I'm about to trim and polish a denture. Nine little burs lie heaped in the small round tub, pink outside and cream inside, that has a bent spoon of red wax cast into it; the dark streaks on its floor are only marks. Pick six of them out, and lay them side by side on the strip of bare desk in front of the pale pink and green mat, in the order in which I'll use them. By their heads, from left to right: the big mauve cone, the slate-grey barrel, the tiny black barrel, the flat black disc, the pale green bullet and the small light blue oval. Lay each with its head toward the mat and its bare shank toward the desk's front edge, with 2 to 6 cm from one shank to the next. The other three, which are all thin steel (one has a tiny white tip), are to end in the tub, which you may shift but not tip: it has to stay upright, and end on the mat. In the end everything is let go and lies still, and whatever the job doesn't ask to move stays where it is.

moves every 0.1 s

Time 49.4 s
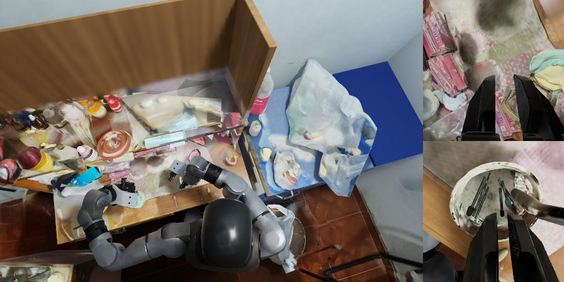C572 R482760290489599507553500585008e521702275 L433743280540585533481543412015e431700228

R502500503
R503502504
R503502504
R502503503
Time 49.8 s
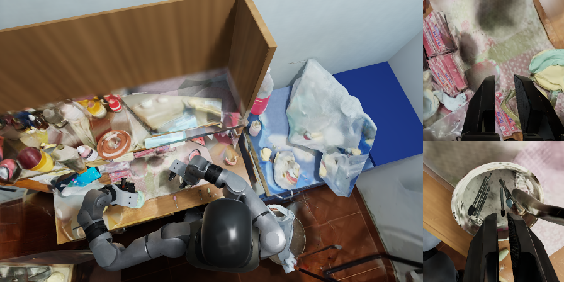C572 R482760290489599506552501585008e521702275 L433743280540585533481543412015e431700228

R502503503
R502504503
R501505502
R501505503
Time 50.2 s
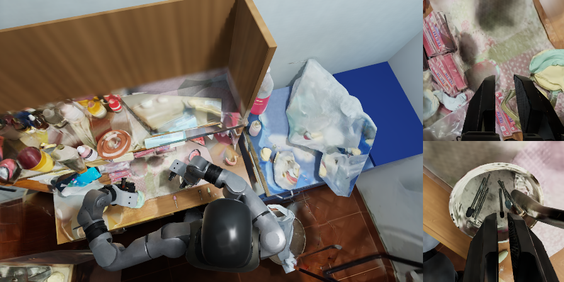C572 R482761290489599506552501585008e520702275 L433743280540585533481543412015e431700228

R501505502
R502503503
R502502503
R502502503
R502502503
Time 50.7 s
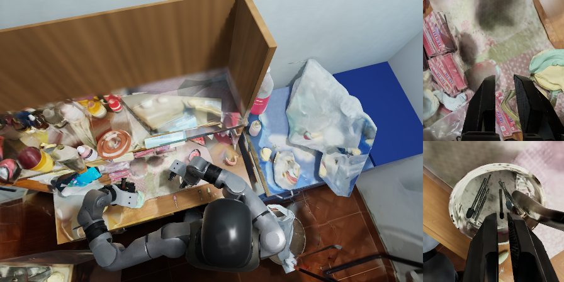C572 R482761290489599506552501585008e520702274 L433743280540585533481543412015e431700228

R500500500500500500500
hold
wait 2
R500500500500500500492
R500501500500500500492
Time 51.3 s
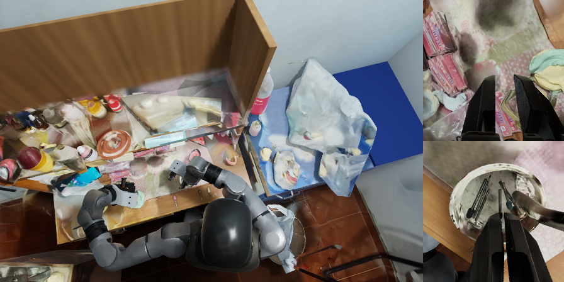C572 R482761290488599506552501585002e520702274 L433743280540585533481543412015e431700228

R500496500
R501492501
R500483500
R499476499
